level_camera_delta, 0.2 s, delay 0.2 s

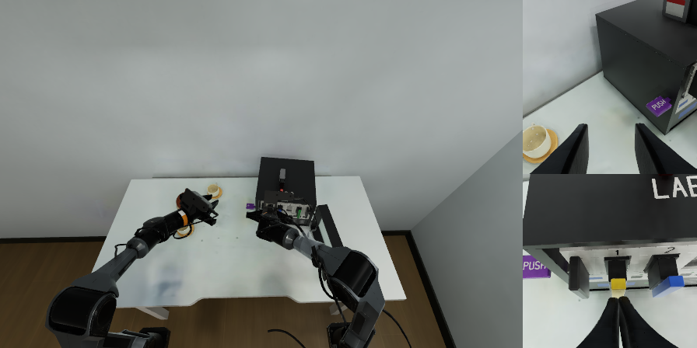R 38 779 452, 6 76 64, 99 1 -10, 0. L -174 712 465, 56 39 73, 78 5 -63, 29. Camera 945, 1 77 64, 100 -1 0

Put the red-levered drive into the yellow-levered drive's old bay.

R516407512499500499515 L500500500500500500501
